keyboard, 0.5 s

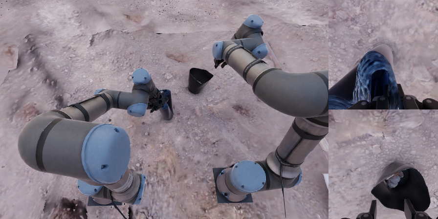R 303 791 766, -25 96 10, -95 -22 -22, 42. L -58 876 556, 16 97 16, -74 23 -64, 14. Camera 1046, -2 86 52, 100 2 0

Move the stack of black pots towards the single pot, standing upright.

L> f5 x14
